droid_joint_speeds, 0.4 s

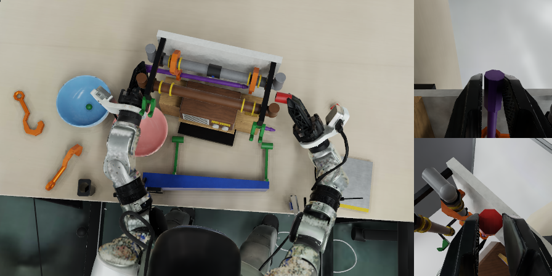R joints -44 -23 -16 51 58 31 74, 387 -140 162, 58 64 50, 70 -7 -71, 21. L joints -35 -3 38 -5 -85 32 27, 420 185 163, 100 -5 0, 0 0 100, 17. Camera 77 -5 940, 26 3 -97, 13 -99 0

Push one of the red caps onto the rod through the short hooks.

[0.00, 0.00, 0.00, 0.00, 0.00, 0.00, 0.00, 0.90, 0.04, -0.01, -0.10, -0.04, -0.01, -0.09, 0.01, 0.99]
